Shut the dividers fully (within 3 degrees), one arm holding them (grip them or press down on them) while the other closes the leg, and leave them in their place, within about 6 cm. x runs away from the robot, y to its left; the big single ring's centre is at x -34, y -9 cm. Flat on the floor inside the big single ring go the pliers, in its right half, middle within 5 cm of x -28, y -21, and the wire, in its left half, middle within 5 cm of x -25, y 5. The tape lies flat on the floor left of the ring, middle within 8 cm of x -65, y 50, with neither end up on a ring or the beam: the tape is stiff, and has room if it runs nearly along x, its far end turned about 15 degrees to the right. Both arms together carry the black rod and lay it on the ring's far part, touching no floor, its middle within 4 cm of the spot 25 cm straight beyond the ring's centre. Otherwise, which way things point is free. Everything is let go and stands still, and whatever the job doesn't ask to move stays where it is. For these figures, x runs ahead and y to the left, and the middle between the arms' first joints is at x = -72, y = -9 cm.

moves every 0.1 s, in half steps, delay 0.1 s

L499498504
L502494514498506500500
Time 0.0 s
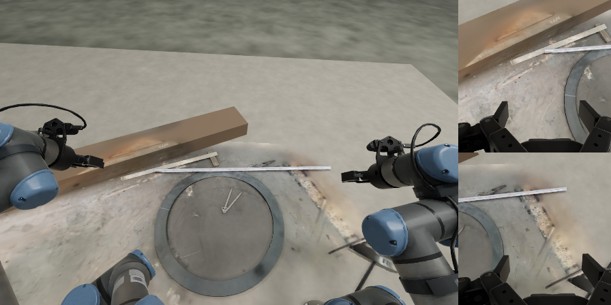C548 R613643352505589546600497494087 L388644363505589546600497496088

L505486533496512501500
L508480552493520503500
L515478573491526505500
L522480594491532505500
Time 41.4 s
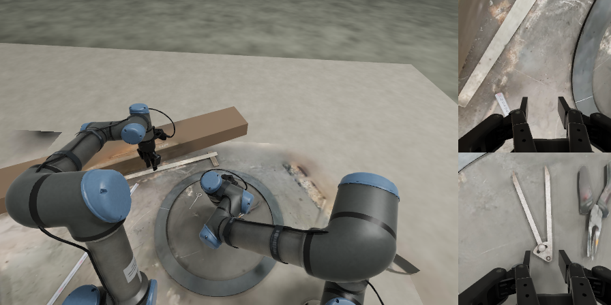C548 R503730371516596521579500439037 L425711413497597476584490447041

L758552519494510511500
L746552495496508512500
L730552476498508512500
L706552462500506510500
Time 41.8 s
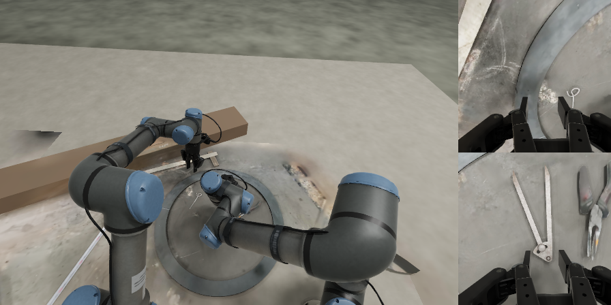C548 R503730371516596521579500439037 L471721414488596474582494443041

L681548455501506508500
L653542452499504508500
L622534456499504506500
L588526465499504506500
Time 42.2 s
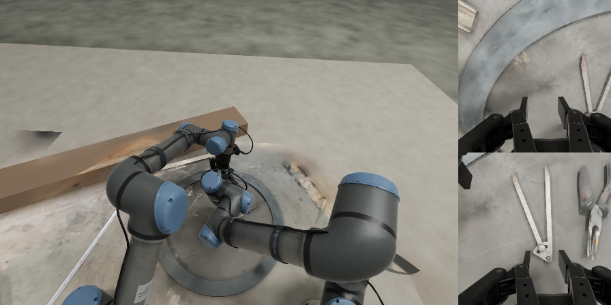C548 R503730371516596521579500439037 L502729405482595475580499440041

L550516477
L522506491
L504502499
hold
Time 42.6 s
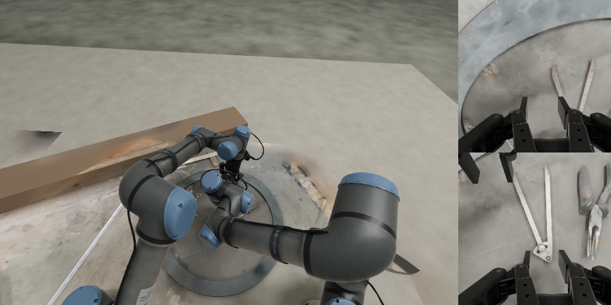C548 R503730371516596521579500439037 L507730403481595475579500439041

hold
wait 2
R500506500 L500512500500500500460
R500512500 L500524500500500500460
R500518500 L500532500500500500461
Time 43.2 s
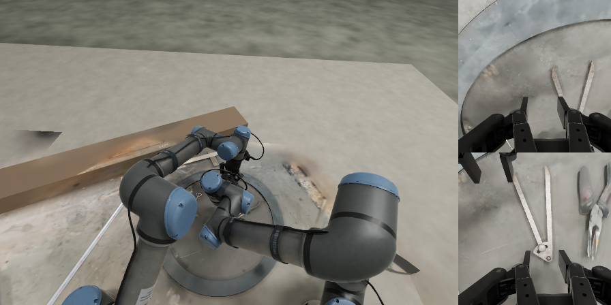C548 R503730371516596521579500439037 L507732403481595475579500439023

R500520498 L500530500500500500478
R500514498 L500522500500500500494
R500518498 L498520498
R500520498 L498520498
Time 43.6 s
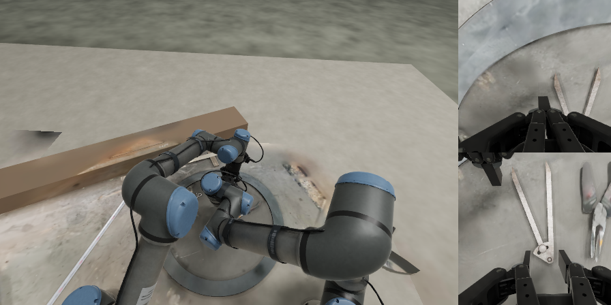C548 R503733371516596521579500439037 L507737403481595475579500439000

R500526498 L498524498
R500516498 L500516500
R500516498 L500510500
R500516498 L500504500
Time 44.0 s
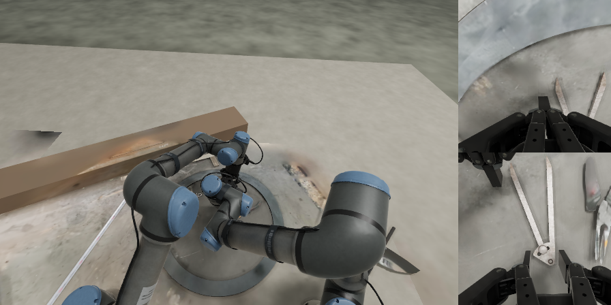C548 R503736371516596521579500439037 L507739403481595475579500439000

R500520498 L500504500
R500518498
R500514498 L500504500
R500512498 L498506498
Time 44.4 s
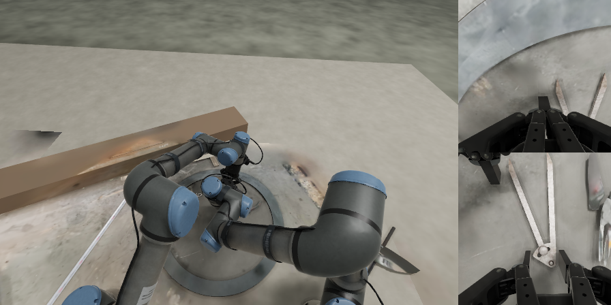C548 R503738371516596521579500439037 L507740403481595475579500439000

R500512498 L498508498
R500512498 L498506498
R500512500 L500504500
R500508500
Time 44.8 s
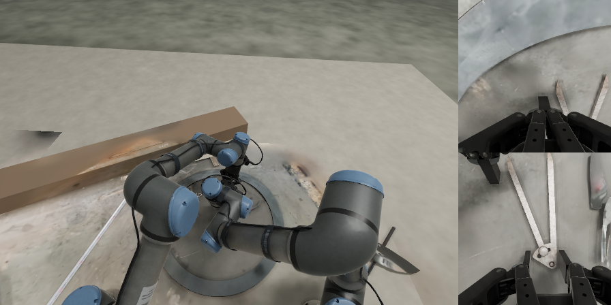C548 R503740371516596521579500439037 L507741403481595475579500439000

R503506496
R503502494
R505502495
R503500496
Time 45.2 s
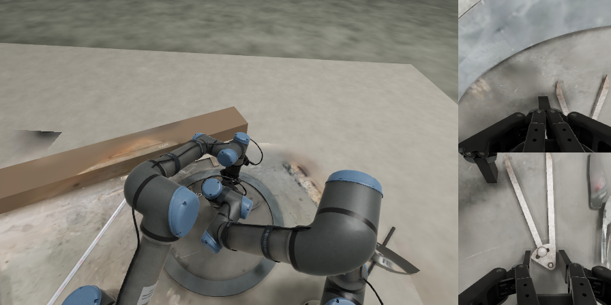C548 R503740371516596521579500439037 L507741403481595475579500439000

R505502497500500500492
R505502497500500500492
R505502497500500500492
R503500494
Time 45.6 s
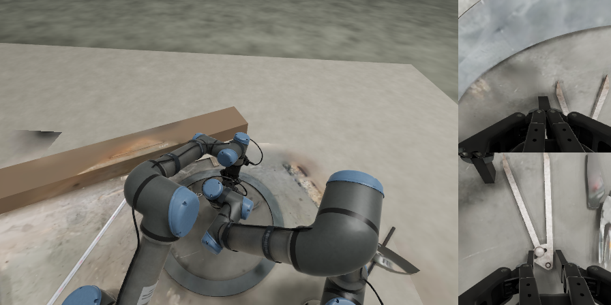C548 R504741370516596521579500439029 L507741403481595475579500439000

R503500496
R503500496500500500493
R503500496500500500493
R505500495500500500493
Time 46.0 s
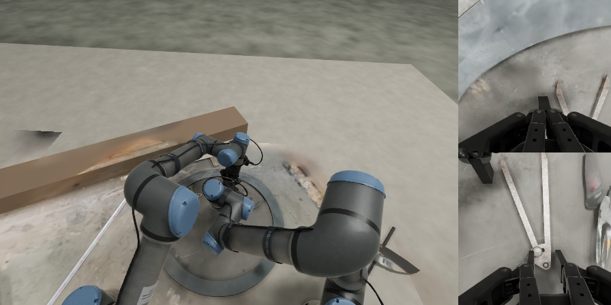C548 R505741370516596521579500439022 L507741403481595475579500439000

R505500495
R503502496
R500502498500500500492
R498500498500500500492
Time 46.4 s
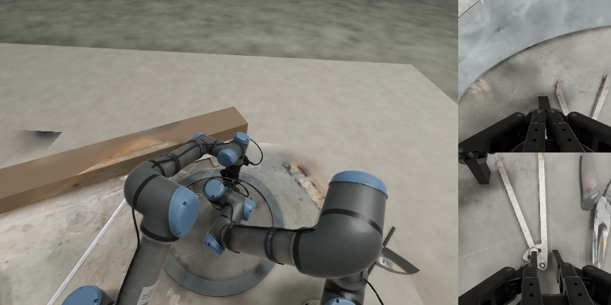C548 R505740369516596521579500439020 L507741403481595475579500439000

R498500498500500500480
R498500498500500500486
R500502500500500500488
R500502500500500500493
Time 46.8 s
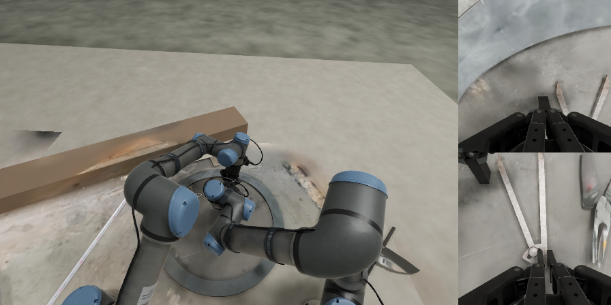C548 R505740369516596521579500439007 L507741403481595475579500439000

R500500500500500500493
R500502498500500500493
hold
L509500495
L516500488
L523500483
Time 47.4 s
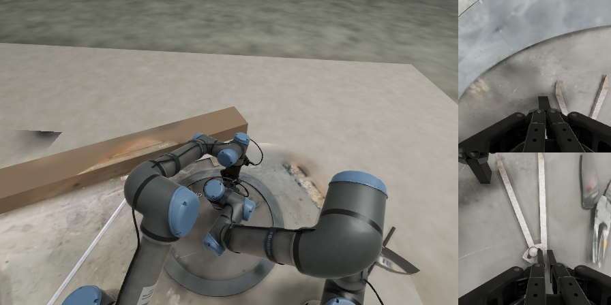C548 R505740369516596521579500439007 L508741402481595475579500439000

L523498483
L523498483
L522498485
L520498485
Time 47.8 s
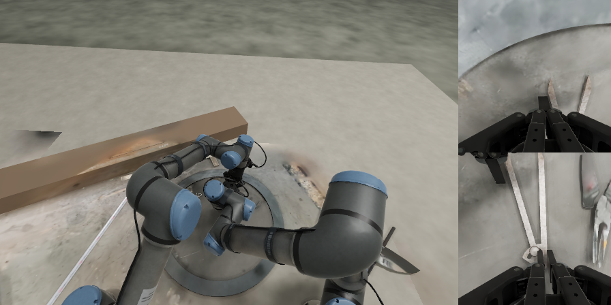C548 R505740369516596521579500439007 L513741398481595475579500439000

L520498485
L523498483
L523498483
L518498487
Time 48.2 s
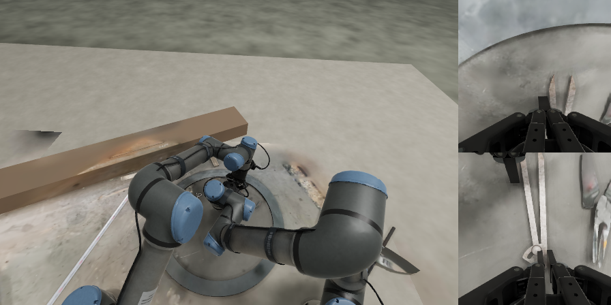C548 R505740369516596521579500439007 L516741395481595475579500439000

L513498492
L511498494
L511498494
L507500495
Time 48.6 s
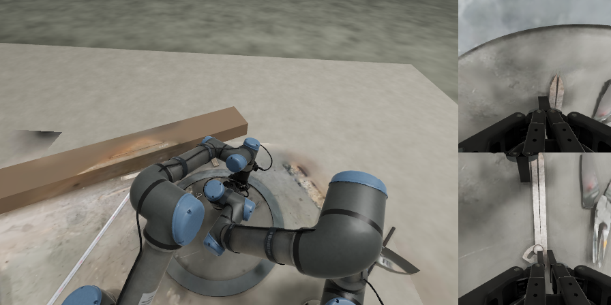C548 R505740369516596521579500439007 L518741394481595475579500439000

hold
L498494502
L493490505
R500500500498500500514 L491480507
R500500500498500500513 L490470511
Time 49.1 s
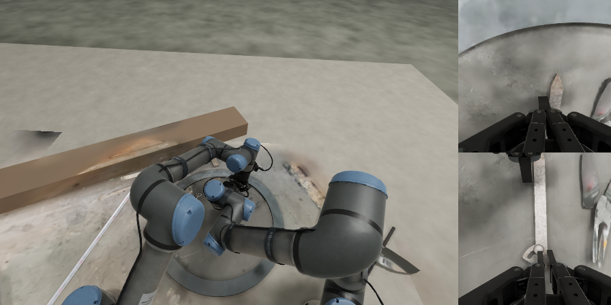C548 R505740369516597520579500439011 L517740394481595475579500439000

R495496503500500500526 L493464509
R490494511502500500516 L493464509
R488486514500500500521 L496468514502500500514
R486480512500500500510 L497470518502500500508
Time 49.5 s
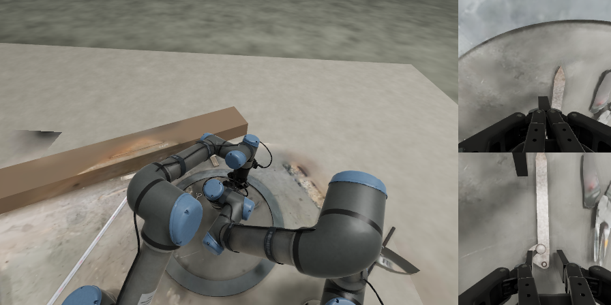C548 R503739370516597520579500439037 L516734396481595475579500439007

R493472509500500500509 L499472520502500500515
R497468506 L499476518
R499476504 L498486514500500500508
R500476502 L498486514500500500509
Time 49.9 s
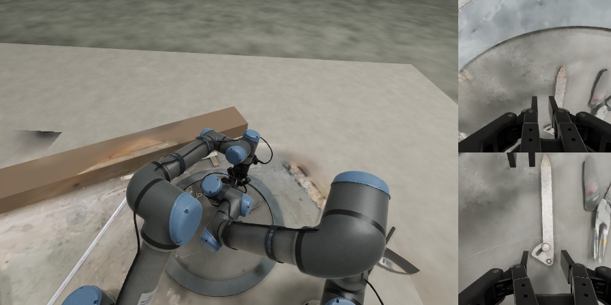C548 R503735371516597520579499439042 L517731398481595475579500439017

R500472502 L498484514500500500508
R497476504 L500484512500500500508
R497476504 L498484512500500500508
R499474504 L498482514500500500508
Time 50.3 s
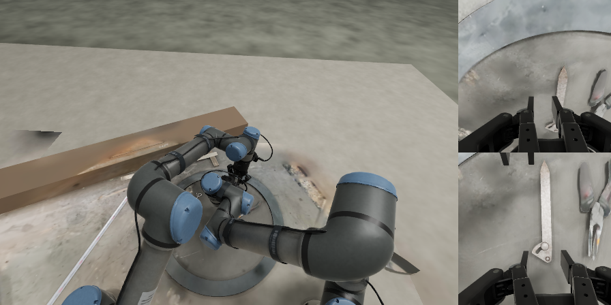C548 R503731371516597520579499439042 L517728400481595475579500439029

R500476502 L498486514500500500508
R500476502 L500486514500500500509
R500474502 L500484514500500500508
R499476504 L498484512500500500508
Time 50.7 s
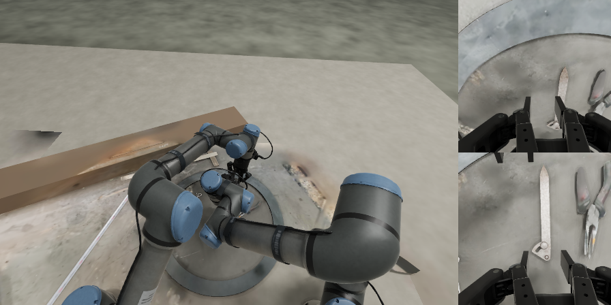C548 R503726371516597520579499439042 L517725403481595475579500439041

R497488504 L497494506
R499496504
R500498502
hold
R510494503500504502500
R537484508499516504500
R577470514499536508500
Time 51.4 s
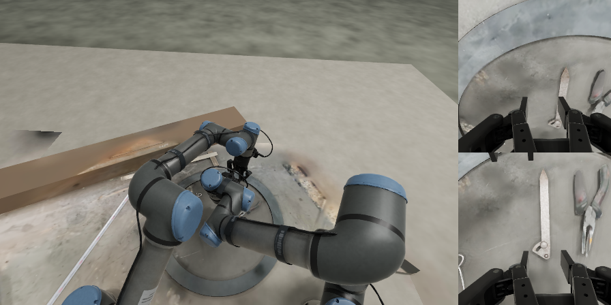C548 R507724371516597519575500434042 L516725403481595475579500439041

R615458513498554512500
R646450510500570516500
R668446499499582518500
R682446487497590518500
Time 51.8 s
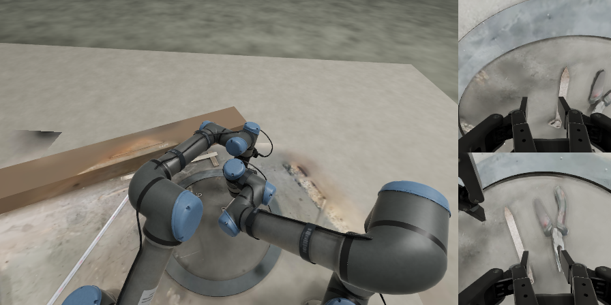C548 R529717373514598513545505411042 L516725403481595475579500439041

R686448472497594518500
R683454457497596518500
R668460443498594516500
R651468436498588516500
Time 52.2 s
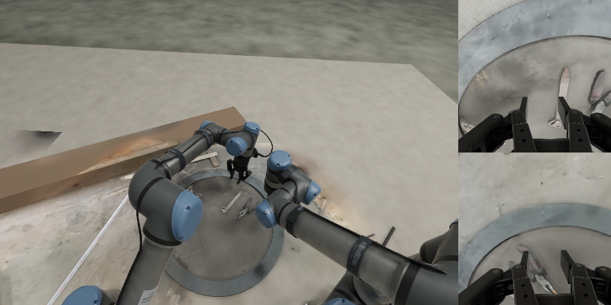C548 R562708365507600504486505401042 L516725403481595475579500439041

R627474436498580512500
R604482441499568510500
R574488453497552508500
R545492468499532506500
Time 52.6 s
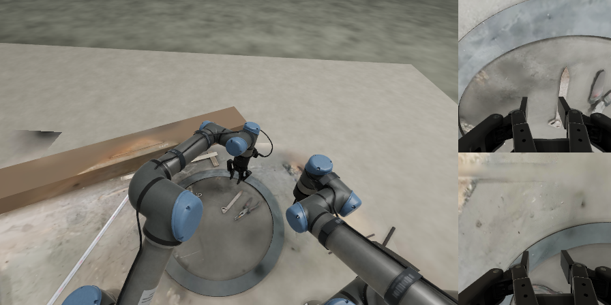C548 R583705354501600500444501417042 L516725403481595475579500439041

R520496487500514502500
R507498497
hold
hold
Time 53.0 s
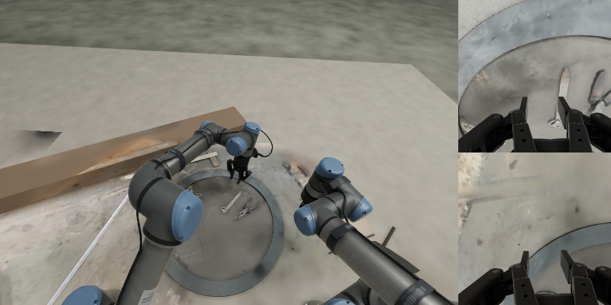C548 R585704353501600500439500421042 L516725403481595475579500439041

hold
R507498507500504500500
R524492516498514500500
R548486532496528499500
R576478544492544499500
R605476554490558499500
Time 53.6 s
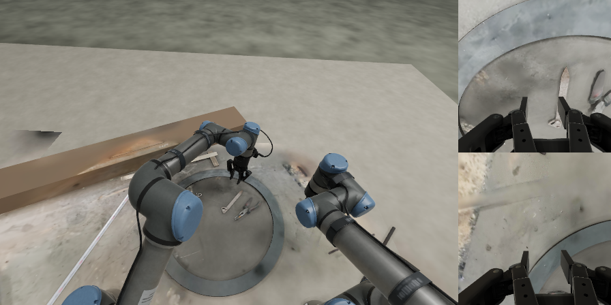C548 R595701359501600496424498434042 L516725403481595475579500439041

R635474557488570498500
R662476555488578498500
R687478547488584498500
R708482531486588500500
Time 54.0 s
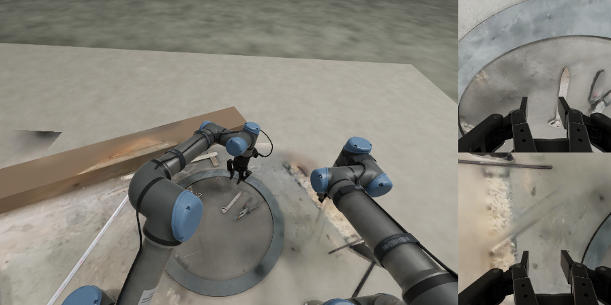C548 R626697368498599489402496479042 L516725403481595475579500439041

R723488511484590500500
R730494488484590500500
R730500466486586500500
R723504445486582502500
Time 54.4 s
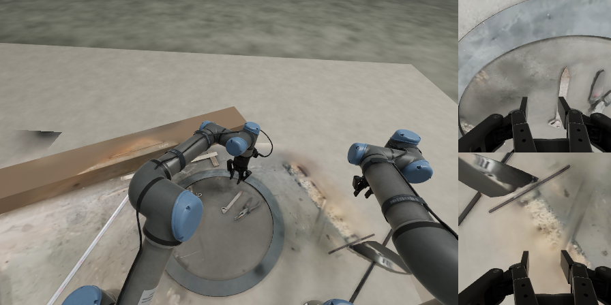C548 R668696365490598482406497535042 L516725403481595475579500439041

R705508432488576502500
R677512424488566502500
R645512425491554503500
R607510437493540503500
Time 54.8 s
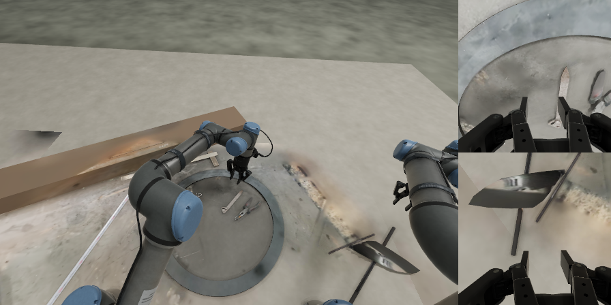C548 R699697352481596481428499569042 L516725403481595475579500439041

R565508459496526501500
R527504482498512500500
R507502495
hold
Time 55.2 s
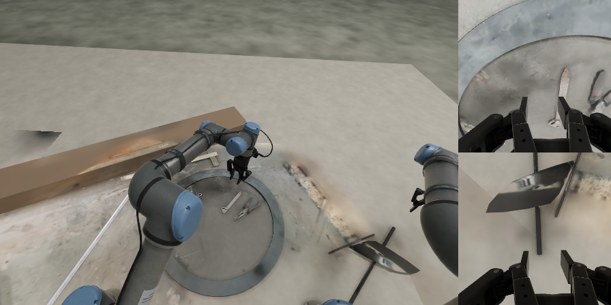C548 R705698348479596482434500575042 L516725403481595475579500439041

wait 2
R500504500
R502522502503500496500
R503546505505500493500
R506568503510500489500
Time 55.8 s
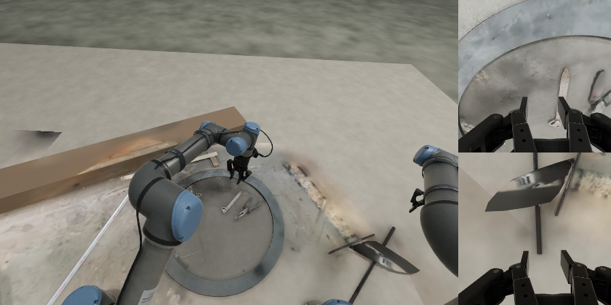C548 R705702348481597483434500575042 L516725403481595475579500439041

R504578503512500488500
R502586498512500486500
R499586494513502484500
R495582491513502484500
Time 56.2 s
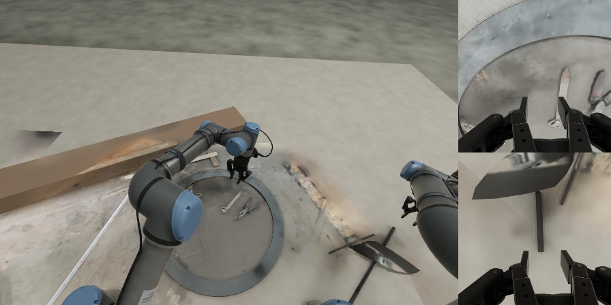C548 R706717348490599491434500575042 L516725403481595475579500439041

R492572487515502484500
R490560486512500488500
R490544486510500489500
R493526493505500495500
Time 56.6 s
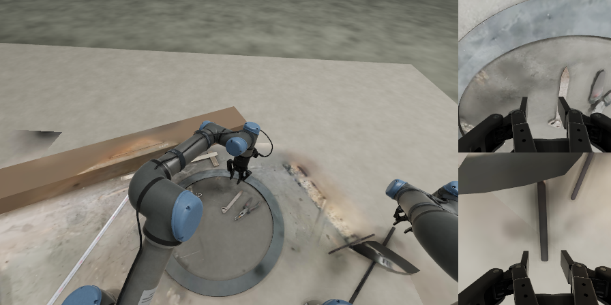C548 R704730345499600499435500576042 L516725403481595475579500439041

R496510497
hold
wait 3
R498514500
R500526500
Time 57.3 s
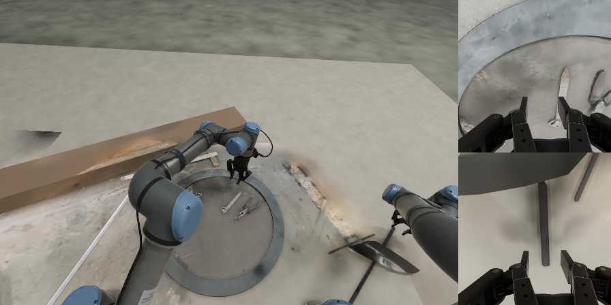C548 R704731345500600500435500576042 L516725403481595475579500439041

R500534500
R500532500
R500522500
R500520500
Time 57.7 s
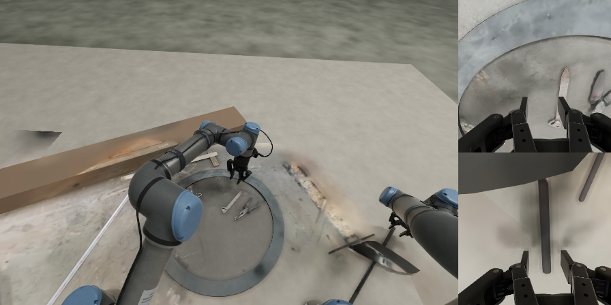C548 R704736345499600500435500576042 L516725403481595475579500439041

R500520500
R500522500
R500518500
R500518500
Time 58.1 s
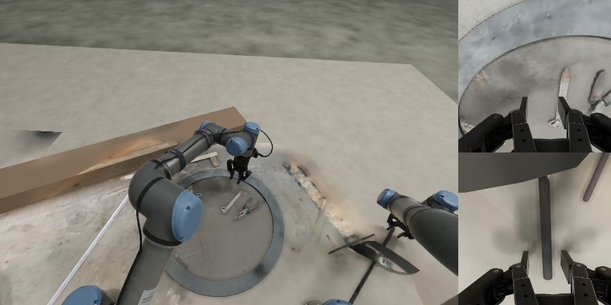C548 R704740345500600500435500576042 L516725403481595475579500439041

R500512500500500500460
R500506500500500500460
R500500500500500500460
R500500500500500500474
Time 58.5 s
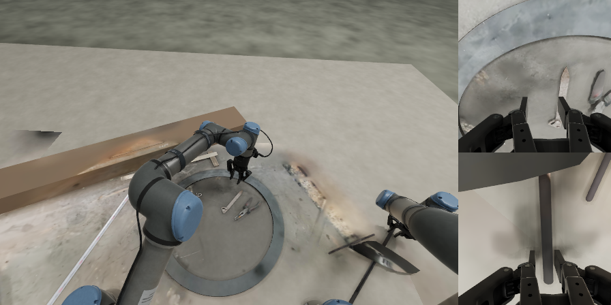C548 R704741345499600500435500576014 L516725403481595475579500439041

R500500500500500500486
R500500500500500500486
R500498500500500500486
hold
R505498497500504500490
R507498493
R510498489500506500490
R510498489500506500490
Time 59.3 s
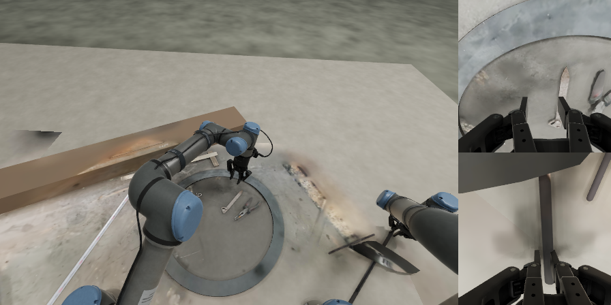C548 R705741344499600500437500577014 L516725403481595475579500439041

R510498489
R509498491500504498490
R509498493500504498490
R507498493
